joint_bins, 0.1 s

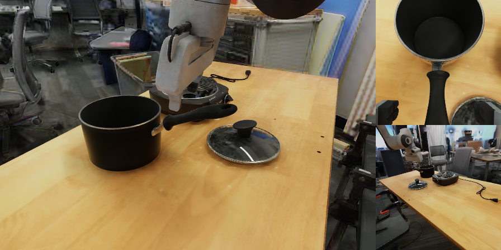R joints 13 21 11 -129 -14 158 65, 518 246 156, 15 5 -99, 27 -96 0, 78. Camera 267 598 323, 50 -72 -47, -82 -57 1

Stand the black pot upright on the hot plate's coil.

128 129 128 128 128 129 128 255
